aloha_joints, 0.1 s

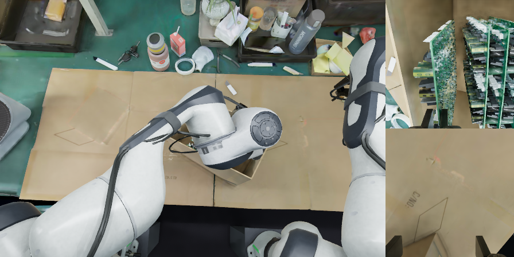R joints 103 22 -129 -119 20 99 21, 456 -442 362, -4 6 -100, -81 -58 0, 77. L joints -15 0 -35 -121 23 127 53, 422 -100 284, 32 9 -94, -86 45 -25, 12. Camera 164 7 1073, 28 1 -96, 4 -100 0
[-0.257, 0.003, -0.616, -2.111, 0.403, 2.211, 0.921, 0.13, 1.789, 0.387, -2.246, -2.076, 0.348, 1.735, 0.369, 0.88]

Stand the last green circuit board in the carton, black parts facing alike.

[-0.253, 0.013, -0.611, -2.194, 0.469, 2.320, 0.849, 0.00, 1.789, 0.387, -2.246, -2.076, 0.348, 1.735, 0.369, 0.88]
